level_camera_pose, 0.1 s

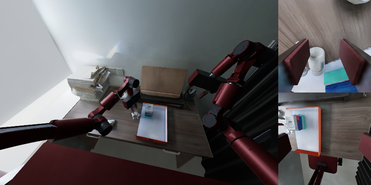R 331 394 427, -23 96 16, 95 26 -18, 92. L -42 665 524, 14 98 -10, 63 -1 78, 40. Base. Head 10 42. Camera 704, 0 67 74, 100 0 0
R583599357477596516595526482092 L489666381514598490563499578040 B500500500 E500500

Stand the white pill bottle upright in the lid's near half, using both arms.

L490669381514598490563499578039
